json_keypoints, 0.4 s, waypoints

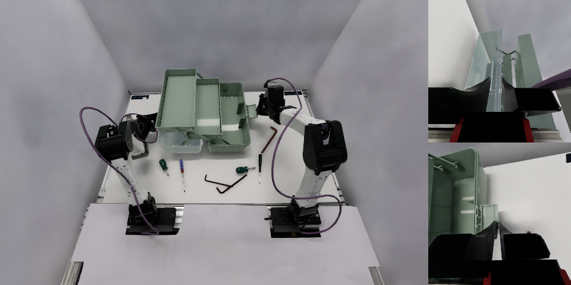R 514 -195 121, 80 15 -58, 4 -98 -21, 8. L 490 327 110, 97 -23 -5, 3 -9 100, 26. Camera -119 23 854, 51 2 -86, 0 -100 -2
{"right": {"points": [418.0, -213.1, 190.2, 513.4, -181.0, 123.5, 514.5, -208.2, 117.7]}, "left": {"points": [373.4, 354.2, 116.2, 490.7, 324.6, 133.2, 489.3, 328.6, 87.4]}}

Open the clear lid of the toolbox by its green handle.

{"right": {"points": [417.7, -213.3, 190.0, 513.2, -185.0, 122.2, 513.9, -204.5, 118.0]}, "left": {"points": [372.0, 354.8, 119.2, 488.1, 323.1, 131.9, 488.1, 326.5, 100.0]}}
